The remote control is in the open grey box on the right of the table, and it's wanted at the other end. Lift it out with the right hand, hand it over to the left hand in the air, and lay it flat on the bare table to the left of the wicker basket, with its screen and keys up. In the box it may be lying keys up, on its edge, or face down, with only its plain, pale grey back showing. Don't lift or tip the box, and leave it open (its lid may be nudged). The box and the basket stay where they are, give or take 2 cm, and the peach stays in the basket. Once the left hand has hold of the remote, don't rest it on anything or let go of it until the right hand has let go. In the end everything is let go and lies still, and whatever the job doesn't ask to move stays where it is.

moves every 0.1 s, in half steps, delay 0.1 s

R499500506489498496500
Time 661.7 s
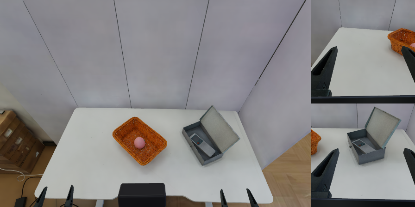C547 R575670297500498600600500500097 L408669299495496600600495505097

R498500512475498492500
R493498529450494485491
R491494543432490480491
R488488571422486479487
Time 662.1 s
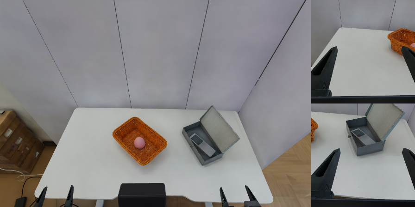C547 R575669301498526597599490505089 L408669299495496600600495505097

R487486589420482478491
R492496610426482481488
R491500624430480484492
R492516632437480487490
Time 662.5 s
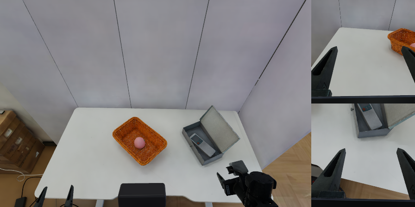C547 R572667319493568573595483525073 L408669299495496600600495505097

R491526638445478491494
R492544632453480492500
R493552627459482493500
R490566618464482496500
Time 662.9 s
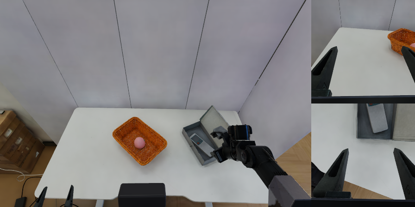C547 R570673345490588546589488544068 L408669299495496600600495505097

R491576616468484499500
R490590606470484499500
R491598602474482500500
R492602586478484500500
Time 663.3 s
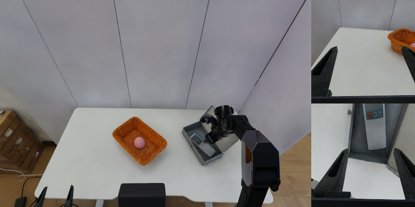C547 R569689366486595526582496557068 L408669299495496600600495505097

R491604576480486501500
R493580552486488502500
R494560535490492500500
R497528516494496499500
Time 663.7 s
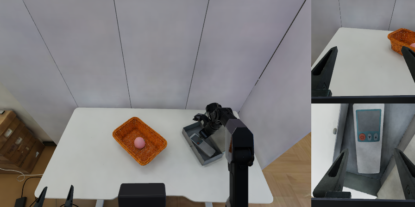C547 R568704376485598516578502563068 L408669299495496600600495505097

R496506510
hold
hold
hold
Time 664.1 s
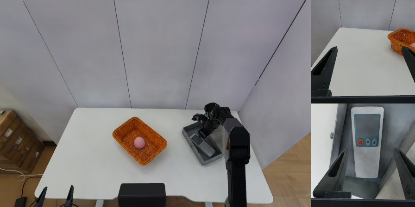C547 R567706378485598515577503564068 L408669299495496600600495505097

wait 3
R494520501499500504500
R487538504
R487560504
R485572504
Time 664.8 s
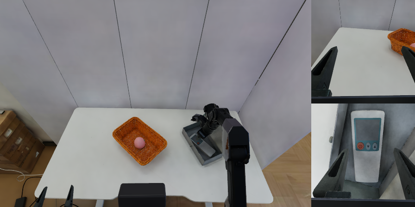C547 R566710380483597516576502565068 L408669299495496600600495505097

R489564502
R492550501
R493538503
R493536503
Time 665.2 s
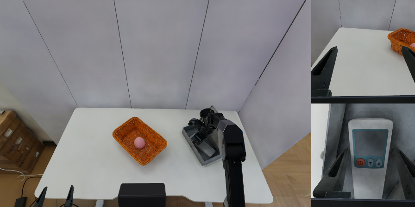C547 R564720381483597515576503565068 L408669299495496600600495505097

R496524501
R498514498
R500504500
hold
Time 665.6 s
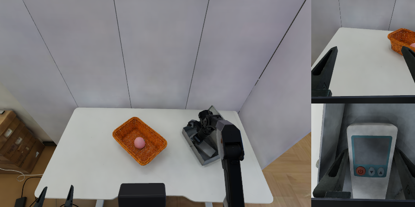C547 R563723381483598514576504565068 L408669299495496600600495505097

hold
R500502500498500502471
R500502500498500502471
R502504500500500500484
R502504498500500500484
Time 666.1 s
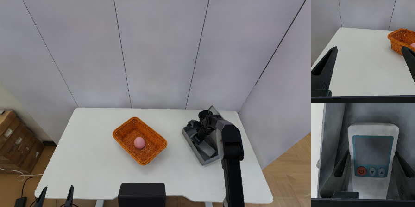C547 R563723381483598514576504565056 L408669299495496600600495505097

R502502500500500500484
R500480498498504500490 L507498507491506505500
R501460496498508500490 L512496514483512507500
R501420494500512500490 L529488531469522515494
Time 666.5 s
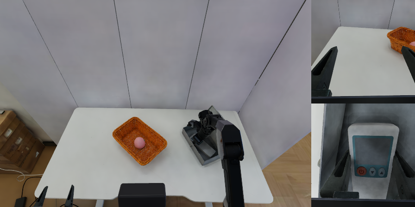C547 R563722379483598511578507562056 L408668301498501600600497502097

R501386496504516501490 L545484544458532523494
R471374491510534504490 L559480561454536531491
R441386480511548506490 L574478567458540533494
R405412460507552507490 L588484570464538534493
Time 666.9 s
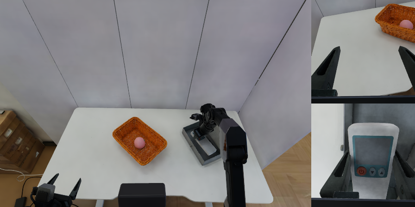C547 R559702377484597517591508540056 L418665311515530594597514480087

R390434453507558507490 L609488565472544534495
R386444452506558511490 L608494559478538533500
R386446452508558515490 L610498555483534532500
R392448453509560520490 L616504546487534530500
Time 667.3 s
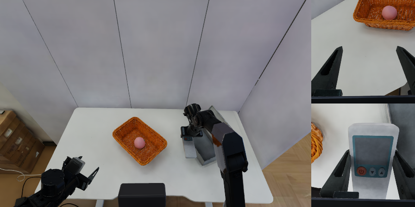C547 R538692368487596526598516492056 L438662323531549582582529451082

R390450453508560524490 L619510540489532529500
R392454453507562530490 L621516529491530527500
R392458455508562534490 L624518525494530525500
R400462457509558532490 L617522514496528522500
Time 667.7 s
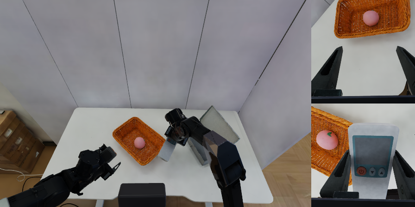C547 R519686361484592536581533452056 L458664329536559573566539436082

R404464457509554532490 L608524508499524518500
R426472467508538526490 L579520501500518514500
R447476477507524517490 L557514499498512510500
R477482490505514509490 L527506498499506504500
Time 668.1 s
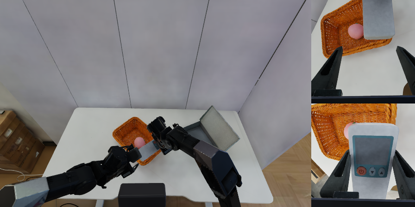C547 R502682353482587546549548428056 L478669330539565566551545426082

R492488497 L512500500
R498490500
R500490500
R500490500
R498490500
R500490500
R500492500
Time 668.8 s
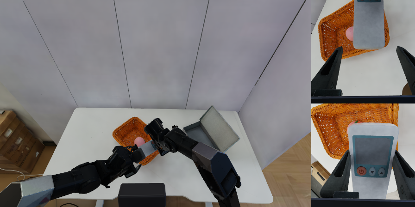C547 R501681353482587546548549427056 L479669330539565566550545426082

R500494500
hold
hold
hold
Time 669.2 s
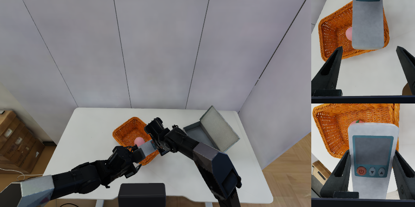C547 R501680353481586547548550428056 L479669330539564565550545426082

hold
L508508512
L516516523500502502500
L523530534499500504493
L524536540499500504493
L520534536498500502495
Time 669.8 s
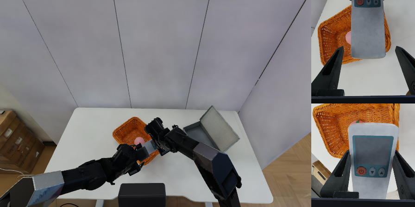C547 R501680353481586547548550428056 L483673335539564566548547425076

L515530531
L507516519500498500465
L503508509500498500466
L500502502500500500480
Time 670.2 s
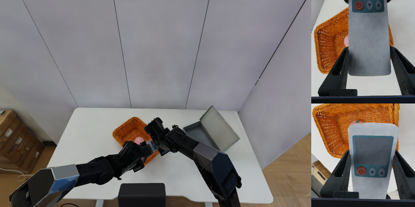C547 R502680353482587547548549427056 L485677339539565566548547426057

L500500500498500500484
L500500502498500500484
L500500502500500498484
R498500502500500500532
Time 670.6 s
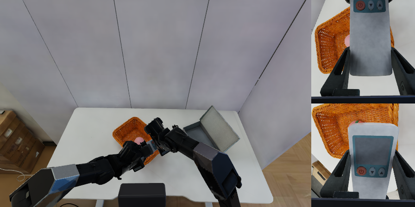C547 R502680353482586547548549427056 L485677339539565566548547426057

R498500500500500500532
R500504500500498500522
R503508496498498500505
R503506496
